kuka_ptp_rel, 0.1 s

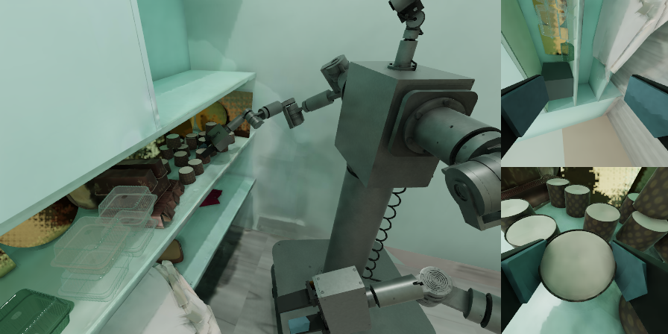R joints 141 -55 23 77 32 -31 -147, 634 -378 66, 77 28 -57, 35 -94 1, 59. L joints 115 66 -59 -119 60 40 16, 348 417 95, 94 2 -33, -33 -1 -95, 82. Torso joints 0. Base. Head -33 40. Camera 437 693 609, -3 -86 -51, -100 3 0

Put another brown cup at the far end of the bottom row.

R: PTP_REL {A1 -0.35, A2 -0.28, A3 0.00, A4 -0.82, A5 -0.17, A6 0.73, A7 0.00}
R: GRIP(53.9)
